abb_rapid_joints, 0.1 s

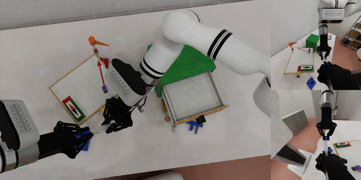R joints 74 96 46 44 126 -80 -260, 281 59 222, -37 62 -69, 92 36 -17, 15. L joints -25 -47 131 112 51 37 -126, 268 112 265, 15 -71 -69, -92 -36 17, 12. Camera 171 13 935, 25 -6 -97, -23 -97 0
T_ROB_R: MoveAbsJ [74.1,95.8,45.7,44.2,126.0,-79.6,-260.4], vmax, fine, tool0;
T_ROB_R: g_MoveTo 14.6;
T_ROB_L: MoveAbsJ [-24.6,-47.0,130.5,112.3,50.9,37.0,-126.2], vmax, fine, tool0;
T_ROB_L: g_MoveTo 11.6;

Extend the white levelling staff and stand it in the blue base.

T_ROB_R: MoveAbsJ [73.0,95.9,45.1,43.2,125.6,-80.3,-262.0], vmax, fine, tool0;
T_ROB_R: g_MoveTo 0.0;
T_ROB_L: MoveAbsJ [-22.9,-45.4,128.6,112.5,49.0,38.7,-124.7], vmax, fine, tool0;
T_ROB_L: g_MoveTo 0.0;
